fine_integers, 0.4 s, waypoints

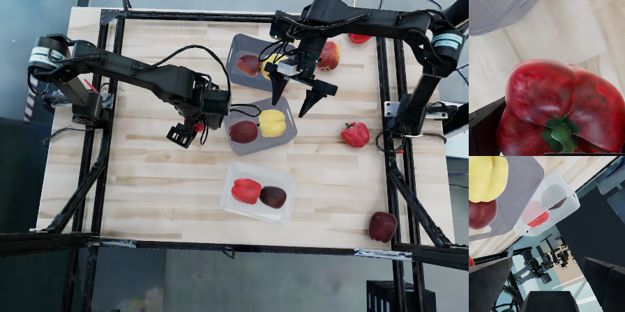R -13 -97 200, -82 28 -50, -53 -71 46, 80. L -20 140 93, 4 -5 -100, -89 44 -6, 63. Camera -309 25 959, 21 1 -98, 3 -100 0
-1324,-9683,19959,23686,-11359,-15046,7988,-1989,14034,9325,-16502,26599,-1092,6349

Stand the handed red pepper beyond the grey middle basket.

-1329,-9701,19946,23695,-11355,-15050,8040,-1940,14509,6544,-16854,26504,133,2262
